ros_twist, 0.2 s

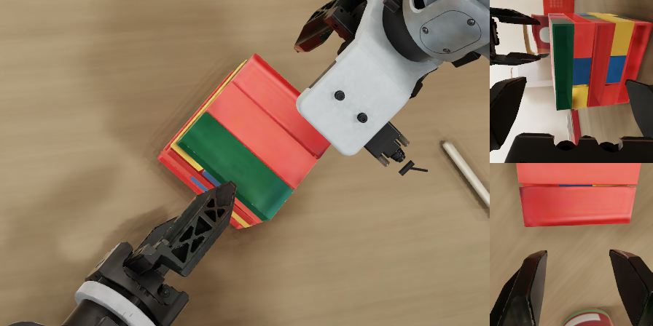R 325 -11 111, -4 13 -99, 46 88 9, 47. L 204 52 71, 87 -45 -20, -18 9 -98, 82. Camera 101 194 703, 22 -25 -94, 20 -93 29

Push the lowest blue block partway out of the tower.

right_twist: {linear: {x: 0.000, y: 0.000, z: 0.000}, angular: {x: 0.00, y: 0.00, z: 0.00}}
right_gripper: {position: 0.046}
left_twist: {linear: {x: 0.048, y: -0.025, z: 0.003}, angular: {x: 0.00, y: 0.00, z: 0.00}}
left_gripper: {position: 0.082}
